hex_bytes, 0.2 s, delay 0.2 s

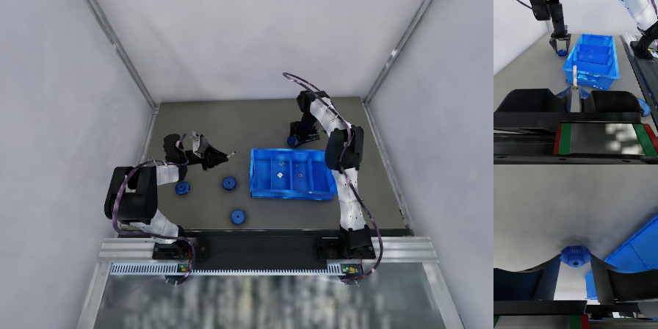R 194 822 580, 0 100 0, 20 0 -98, 61. L -119 713 430, 98 6 18, 18 0 -98, 12. Camera 855, -4 87 48, 100 4 0

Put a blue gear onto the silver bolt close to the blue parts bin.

72C7FF6B88CE750699C1B7FF7FB800800800800FFF
